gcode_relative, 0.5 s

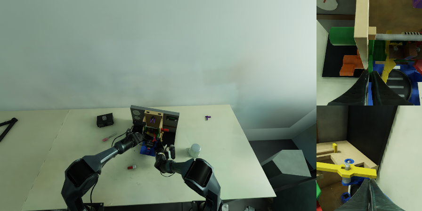R 347 -68 61, 76 3 -65, -65 -3 -76, 0. L 404 37 127, 58 -14 -80, -23 -97 0, 6. Camera -54 -41 936, 66 -3 -75, -3 -100 1

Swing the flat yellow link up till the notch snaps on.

T1 G91 G1 X-3.8 Y2.1 Z4.1
T2 G91 G1 X0.0 Y0.0 Z0.0 A0.0 B0.0 C0.0 S0.0
